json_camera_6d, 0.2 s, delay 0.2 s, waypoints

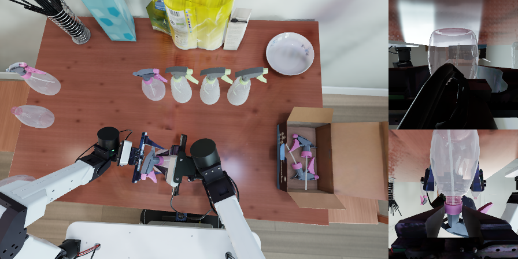R -107 94 571, -87 -7 48, -15 98 -14, 29. L -110 108 650, 97 19 14, 16 -97 15, 75. Camera 713, -6 -19 -98
{"right": {"position": [-0.107, 0.094, 0.571], "rotation": [0.460, 0.196, 0.866, -0.153, 0.978, -0.139], "gripper": 0.029}, "left": {"position": [-0.110, 0.108, 0.650], "rotation": [-0.169, 0.126, 0.977, 0.164, -0.974, 0.154], "gripper": 0.075}}

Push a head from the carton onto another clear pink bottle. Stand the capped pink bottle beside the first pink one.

{"right": {"position": [-0.102, 0.094, 0.577], "rotation": [0.249, 0.206, 0.947, -0.178, 0.970, -0.164], "gripper": 0.000}, "left": {"position": [-0.113, 0.109, 0.661], "rotation": [-0.214, 0.167, 0.962, 0.134, -0.971, 0.198], "gripper": 0.036}}
